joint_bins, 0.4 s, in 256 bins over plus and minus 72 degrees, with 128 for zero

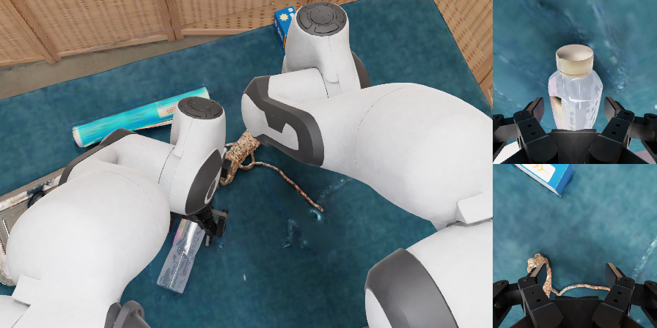R joints 26 17 -20 -127 10 142 4, 548 -191 106, 0 0 -100, -76 -65 0, 71. L joints -21 22 -5 -129 5 126 -43, 385 69 35, -36 22 -91, -53 -85 0, 72. Camera 169 3 995, 33 -8 -94, -23 -97 0

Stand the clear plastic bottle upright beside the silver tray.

128 128 128 128 128 128 128 214 127 128 128 128 128 128 128 217
